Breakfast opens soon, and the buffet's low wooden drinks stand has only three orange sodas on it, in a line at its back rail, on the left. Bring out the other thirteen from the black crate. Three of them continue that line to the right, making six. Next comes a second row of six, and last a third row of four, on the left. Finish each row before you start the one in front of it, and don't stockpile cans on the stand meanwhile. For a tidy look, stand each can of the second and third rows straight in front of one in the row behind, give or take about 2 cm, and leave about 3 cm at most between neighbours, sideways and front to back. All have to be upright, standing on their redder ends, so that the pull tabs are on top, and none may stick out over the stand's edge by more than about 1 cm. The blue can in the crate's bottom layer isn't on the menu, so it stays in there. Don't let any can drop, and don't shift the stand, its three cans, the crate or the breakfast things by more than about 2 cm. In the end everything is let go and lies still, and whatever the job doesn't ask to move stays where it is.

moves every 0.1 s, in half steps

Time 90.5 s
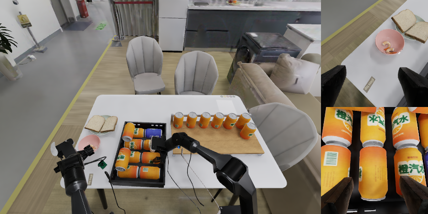C545 R493701354444583508503492600070 L402668331457575550576501565084

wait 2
R497520500495502496500
R494540501494502495500
R492546501492502494500
R490538503494500495500
R489526504
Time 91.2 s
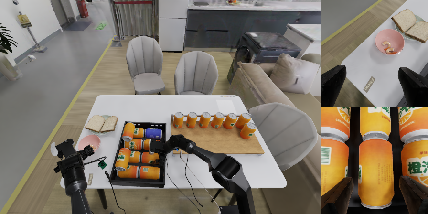C545 R493710353448585505503496600070 L402668331457575550576501565084

R490520503497500498500
R492516504
R492514504496500499500
R493512502
R493512502
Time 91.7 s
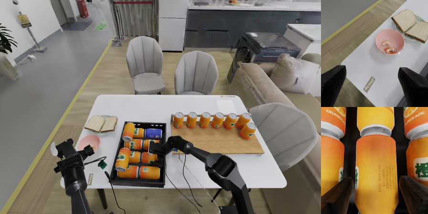C545 R492715353450587503503498600070 L402668331457575550576501565084

R494508501497500500500
R493506502
R492502501497500500500
R493500502
R494498501
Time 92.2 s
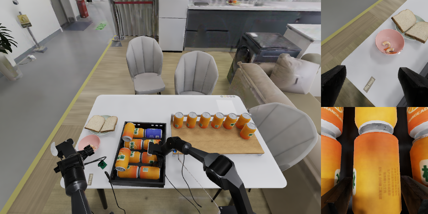C545 R491718353451587502503499600070 L402668331457575550576501565084

R498496499
R498492499499500502460
R498492499499500502460
R497492500499500502460
R499492502499500502460
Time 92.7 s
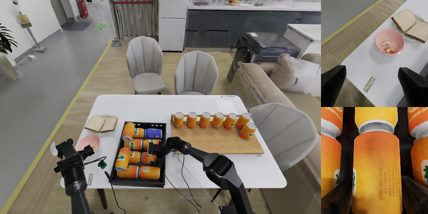C545 R491718353451587502502499600065 L402668331457575550576501565084

R498492499499500502460
R498474499
R497458500502500504490
R500438500504500505490
R503420502507500508490
